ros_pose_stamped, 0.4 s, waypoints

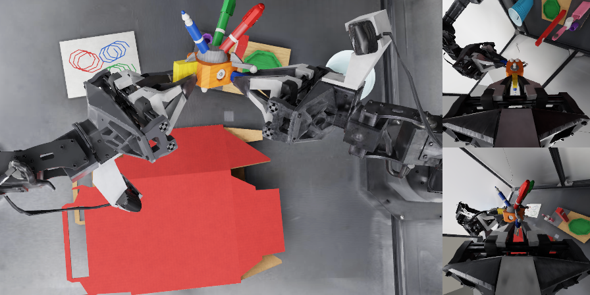R 118 -79 331, 39 81 -44, 43 -58 -69, 14. L 116 -1 337, 54 -80 -26, 52 55 -65, 12. Camera 1 -9 867, 6 -7 -100, -2 -100 7
right_pose: {position: {x: 0.1178, y: -0.0791, z: 0.3313}, orientation: {x: -0.842, y: -0.101, z: -0.287, w: 0.445}}
right_gripper: {position: 0.0136}
left_pose: {position: {x: 0.1163, y: -0.0014, z: 0.3366}, orientation: {x: 0.095, y: 0.787, z: -0.463, w: 0.397}}
left_gripper: {position: 0.0119}

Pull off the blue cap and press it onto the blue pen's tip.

right_pose: {position: {x: 0.0922, y: -0.1052, z: 0.3389}, orientation: {x: -0.861, y: -0.099, z: -0.259, w: 0.426}}
right_gripper: {position: 0.0000}
left_pose: {position: {x: 0.1117, y: -0.0039, z: 0.3327}, orientation: {x: 0.116, y: 0.783, z: -0.459, w: 0.404}}
left_gripper: {position: 0.0000}
